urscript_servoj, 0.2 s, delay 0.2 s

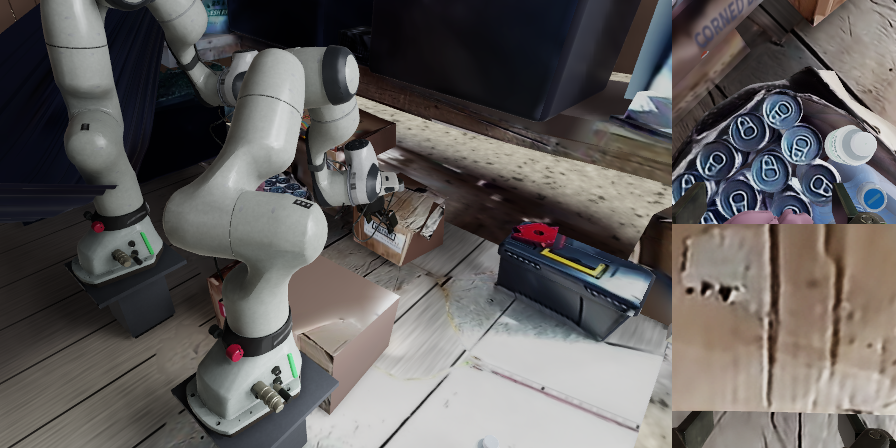R joints 31 49 -13 -112 -8 177 34, 640 -82 143, 35 -5 -94, -4 -100 3, 88. L joints -27 6 26 -143 -21 157 62, 521 272 325, 18 -10 -98, -71 -70 -6, 88. Camera -296 -744 921, 61 56 -56, 68 -74 0
servoj([0.5376, 0.8516, -0.2272, -1.9582, -0.1403, 3.0958, 0.5894]) # right
rq_move(0) # right
servoj([-0.4681, 0.1119, 0.4481, -2.4897, -0.3593, 2.7410, 1.0887]) # left
rq_move(0) # left

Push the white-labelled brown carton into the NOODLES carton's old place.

servoj([0.4804, 0.9296, -0.1982, -1.8250, -0.1611, 3.0874, 0.5628]) # right
rq_move(1) # left
